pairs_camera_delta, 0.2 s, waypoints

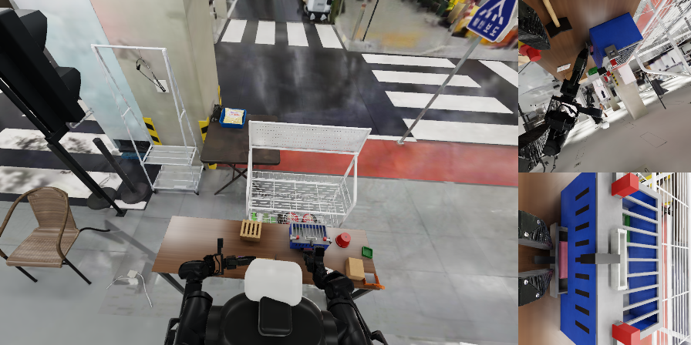R 294 480 1263, 1 -8 100, 100 6 0, 26. L -2 447 1102, 98 -7 16, 14 -25 -96, 92. Camera 1303, 3 -64 -77

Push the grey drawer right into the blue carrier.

R: position x=+3 y=-11 z=+9 rotation rx=+0.2 ry=+0.3 rz=+0.1 grip=-1 | L: position x=+0 y=+0 z=+0 rotation rx=+0.0 ry=-0.1 rz=+0.0 grip=+1
